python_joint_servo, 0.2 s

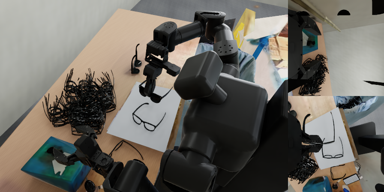R joints -72 -77 72 -133 2 -21 82, 308 -175 172, 4 20 -98, 22 96 20, 7. L joints 6 9 15 -157 12 70 -10, 483 245 260, 96 -11 -25, -12 -99 -2, 108. Camera 27 476 1008, 27 -58 -77, -90 -43 1
right.servo_j([-1.254, -1.351, 1.263, -2.316, 0.040, -0.358, 1.438])
right.gripper.move(0.007)
left.servo_j([0.101, 0.153, 0.254, -2.738, 0.213, 1.227, -0.170])
left.gripper.move(0.108)

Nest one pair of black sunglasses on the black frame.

right.servo_j([-1.251, -1.275, 1.248, -2.388, 0.039, -0.241, 1.453])
right.gripper.move(0.000)
